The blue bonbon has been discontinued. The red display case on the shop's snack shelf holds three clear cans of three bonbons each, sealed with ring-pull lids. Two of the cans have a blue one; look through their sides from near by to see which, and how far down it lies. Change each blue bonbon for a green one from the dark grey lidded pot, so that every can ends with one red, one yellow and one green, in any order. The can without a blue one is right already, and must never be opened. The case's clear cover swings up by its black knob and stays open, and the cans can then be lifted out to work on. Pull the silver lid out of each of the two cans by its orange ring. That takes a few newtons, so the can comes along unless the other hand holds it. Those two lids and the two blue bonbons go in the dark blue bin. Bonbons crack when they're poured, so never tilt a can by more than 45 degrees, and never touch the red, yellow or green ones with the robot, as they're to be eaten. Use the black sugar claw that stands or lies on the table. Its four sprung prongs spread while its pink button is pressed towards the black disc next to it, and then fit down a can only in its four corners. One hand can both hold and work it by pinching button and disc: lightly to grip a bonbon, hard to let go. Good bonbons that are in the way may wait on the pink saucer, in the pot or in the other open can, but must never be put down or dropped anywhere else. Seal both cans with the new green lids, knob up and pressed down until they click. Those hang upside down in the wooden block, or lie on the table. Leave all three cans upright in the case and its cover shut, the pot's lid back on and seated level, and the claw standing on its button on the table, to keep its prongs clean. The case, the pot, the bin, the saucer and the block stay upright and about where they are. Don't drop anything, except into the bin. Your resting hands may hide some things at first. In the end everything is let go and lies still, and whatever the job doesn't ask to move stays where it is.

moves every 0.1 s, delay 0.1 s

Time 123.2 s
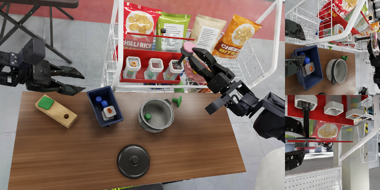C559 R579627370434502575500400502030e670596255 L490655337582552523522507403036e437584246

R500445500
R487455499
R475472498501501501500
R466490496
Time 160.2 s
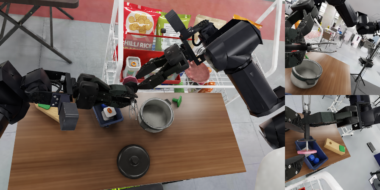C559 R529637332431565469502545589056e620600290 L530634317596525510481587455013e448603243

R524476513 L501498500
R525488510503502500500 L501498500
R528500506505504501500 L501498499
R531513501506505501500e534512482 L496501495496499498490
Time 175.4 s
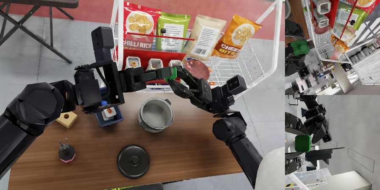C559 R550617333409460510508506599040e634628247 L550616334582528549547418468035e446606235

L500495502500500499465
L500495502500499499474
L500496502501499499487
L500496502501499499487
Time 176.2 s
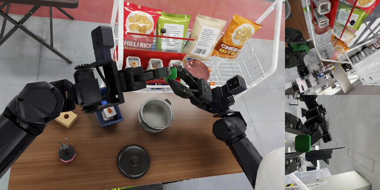C559 R550617333409460510508507599040e634628247 L550616334582529549547418469014e446606236

L500496501
L500496501
L500495501
L500495501
L500495501
L500496501
L500496501
L500496501
L500496501
L500496501
R500500500500500500517 L500496501
R500500500500500500517 L500497501
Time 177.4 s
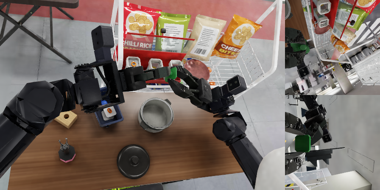C559 R550617333409460510508506599041e634628247 L550616334582529549547418469014e446606236

R500500500500500500514 L500497501
R500501500500500500507
hold
hold
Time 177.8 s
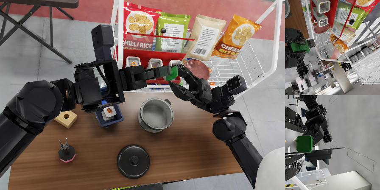C559 R550617333409460510508506599055e634628247 L550615334582528549547417469014e446606236

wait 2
R506502500
R512505499
R520508499
R524512498
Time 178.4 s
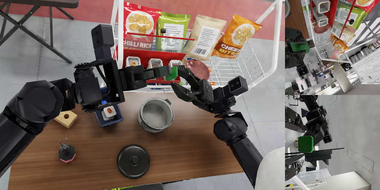C559 R551617333409459510508506600055e635628246 L550615334582528549547417469014e446606236

R529511500 L500506504501499504490
R532509502 L501511508501498509490
R535507503 L504516511501498514490
R535506503 L504519513501499517490
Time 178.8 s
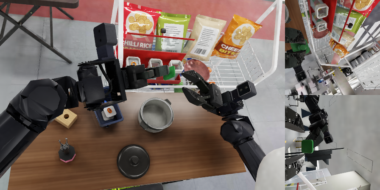C559 R564621332409459509508506600055e639627245 L549618337578535552555423469014e447606238

R531504504 L504521514501499518490
R527503504 L504520515502498519490
R515502502 L505520514502498519490
R505501502 L506521514501498519490
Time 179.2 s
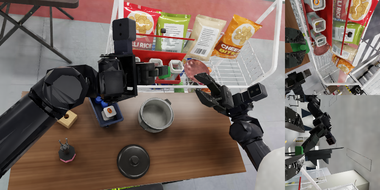C559 R575622333409460510508506599055e642625246 L550627343564553555575441470014e452604247

R501500500 L505522515501498519490
L506521515501499519490
L505521515501498519490
L505519514501498518490e527499522
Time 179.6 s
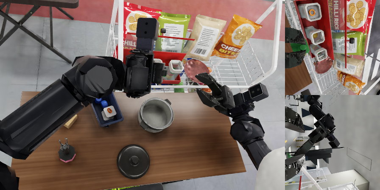C559 R575623333409460510508506599055e642625246 L551634349547566558588462472014e458603256

L505513508501500511490
L504511507501500509490
L501513508500499510490
L504513506500499510490
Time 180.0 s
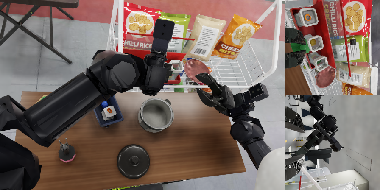C559 R575623333409460510508506599055e642625246 L551640353532573560594480474014e467602263

L502510506501499508490
L502509504500500507490
L501508504500500506490
L502507504500500506490
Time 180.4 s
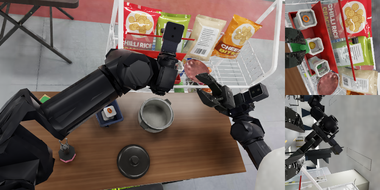C559 R576623333409460510508506599055e642625246 L552644356522576561597492475014e472601267

L501508503500499506490
L501508503500499506490
L501506502500500504490
L501503501
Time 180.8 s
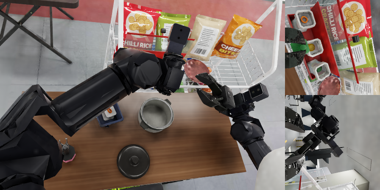C559 R576623333409460510508506599055e642625246 L552646358515577562597500476014e476600269

L500502500
L500503499
L500503499
L500503499
L500502499
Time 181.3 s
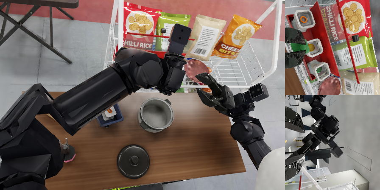C559 R576623333409460510508506599055e642625246 L552647358515577562597501476014e477600270

hold
hold
L502501507
L504502514499499500490
L505500519
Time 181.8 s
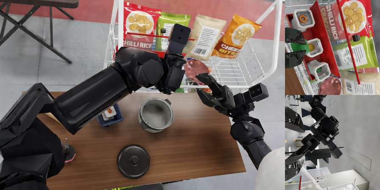C559 R576623333409460510508506599055e642625246 L553647359515577562597501476014e477600270

L505499517
L503500514
L503500512500499500490
L503500509
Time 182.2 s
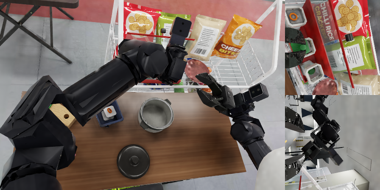C559 R576623333409460510508506599055e642625246 L554648366514578561597501477014e482597274

L503501507e501491506
L502503506e500491505
L500504506
L500504506
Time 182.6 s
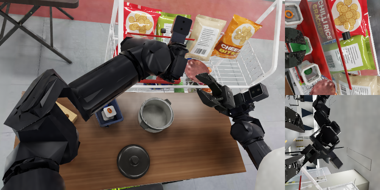C559 R576623333409460510508506599055e642625246 L555649368514578561597500477014e483594275

L501502504
L501500502
L501499502
hold
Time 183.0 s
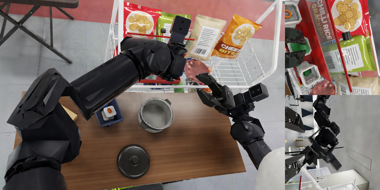C559 R576623333409460510508506599055e642625246 L555650370514578561597501477014e484594276

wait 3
L500500500
L500502500
L501505500
L500507500
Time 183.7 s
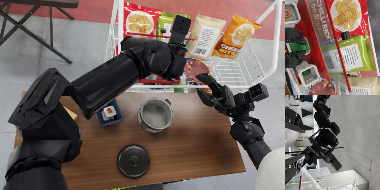C559 R576623333409460510508506599055e642625246 L556650370514577562597501477014e484594276

L500510499
L500510499
L500510498
L500509498e498497501
